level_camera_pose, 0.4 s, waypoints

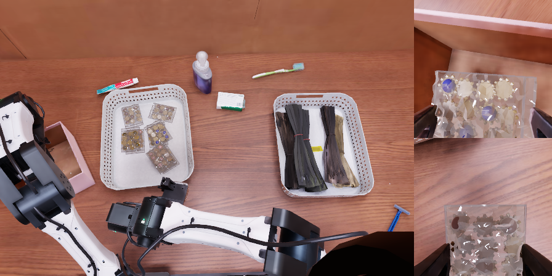R -82 801 145, 8 97 25, 99 -4 -17, 52. L -469 816 270, -26 88 -40, -64 15 75, 72. Camera 896, 0 91 42, 100 0 0
R479700286508597525599496483052 L383704318474588460436515575072

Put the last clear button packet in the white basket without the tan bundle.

R479698286505597525599499483011 L381691319469588465436508576031
